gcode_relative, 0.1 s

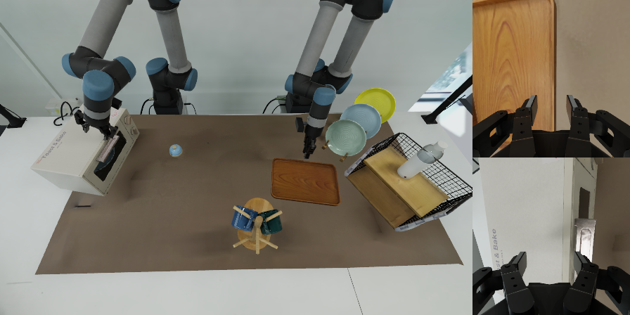R 478 -552 253, -10 -49 -87, 18 85 -50, 60. L 459 324 69, 32 -5 -95, -93 15 -32, 38. Camera 1036 -45 901, -56 3 -83, 4 100 2

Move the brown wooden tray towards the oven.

T1 G91 G1 X0.0 Y0.0 Z0.0 A0.0 B0.0 C0.0 S60.0
